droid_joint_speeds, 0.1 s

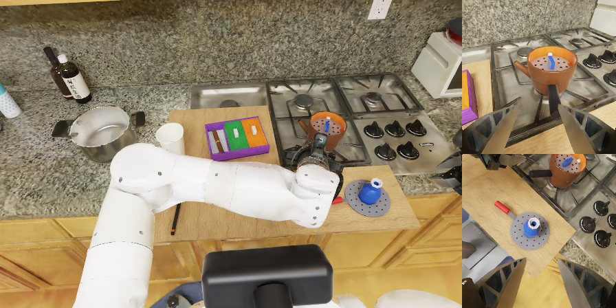R joints 136 -39 -125 -108 56 34 68, 315 -420 230, 44 18 -88, 68 -71 19, 38. L joints 0 -89 6 -102 -118 2 78, 483 -207 128, 80 -32 -50, -37 -93 0, 45. Camera -21 27 722, 65 -1 -76, -4 -100 -3

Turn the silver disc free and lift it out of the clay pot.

[0.00, 0.00, 0.00, 0.00, 0.00, 0.00, 0.00, 0.55, -0.09, -0.21, 0.27, 0.25, -0.11, -0.25, -0.22, 0.48]
